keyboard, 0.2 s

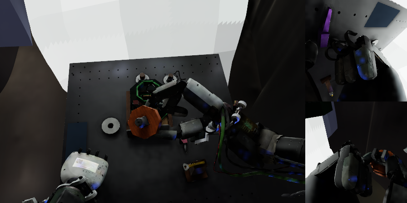R -2 469 229, -76 -42 -50, 40 30 -86, 24, tips 40 95 66, 43 44 72, 23 74 2, 36 73 -13, 47 71 -29. L -143 676 134, 34 93 -10, -5 12 99, 23, tips 34 -96 76, 32 -44 78, 25 -73 17, 41 -70 5, 56 -67 -8. Camera 690, 0 86 50, 100 0 0

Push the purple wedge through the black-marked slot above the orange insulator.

R> x24 L> r1 s1 q1 x2
